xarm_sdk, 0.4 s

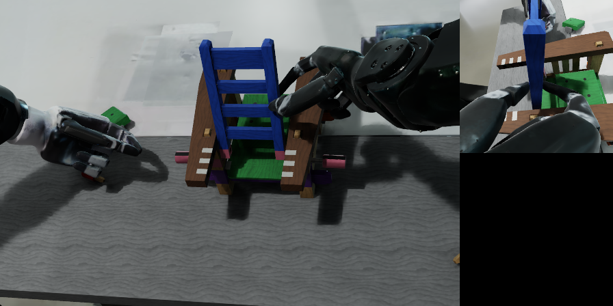R 467 -46 172, -10 84 -54, 97 -2 -23, 14, tips 3 93 172, 5 131 183, -7 91 119, -28 92 121, -46 95 119. L 456 151 84, -20 -96 -18, 70 -1 -71, 3, tips 14 111 161, 16 142 167, 22 103 108, 41 105 108, 58 110 105. Camera -27 -184 720, 58 25 -77, 16 -97 -19
right.set_servo_cartesian([467.2, -46.4, 172.5, -157.1, -54.4, 69.6])
right.set_gripper_position(122)
right.move_thumb(2.7, 92.8, 171.6)
right.move_index(5.2, 131.4, 183.3)
right.move_middle(-7.4, 90.6, 119.1)
right.move_ring(-27.5, 92.3, 121.5)
right.move_little(-45.9, 95.0, 119.3)
left.set_servo_cartesian([455.8, 151.1, 83.7, -104.3, 42.7, 158.3])
left.set_gripper_position(28)
left.move_thumb(13.6, 111.2, 161.5)
left.move_index(15.8, 141.7, 167.3)
left.move_middle(21.7, 102.8, 107.9)
left.move_ring(41.3, 105.4, 108.4)
left.move_little(57.9, 109.9, 104.6)

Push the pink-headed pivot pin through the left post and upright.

right.set_servo_cartesian([467.4, -47.5, 167.8, -157.7, -54.0, 70.1])
right.set_gripper_position(0)
right.move_thumb(2.7, 92.5, 171.7)
right.move_index(5.2, 131.0, 183.2)
right.move_middle(-7.3, 90.6, 119.1)
left.set_servo_cartesian([455.7, 151.2, 83.6, -104.4, 42.7, 158.2])
left.set_gripper_position(20)
left.move_thumb(13.6, 110.8, 161.6)
left.move_index(15.8, 142.1, 167.4)
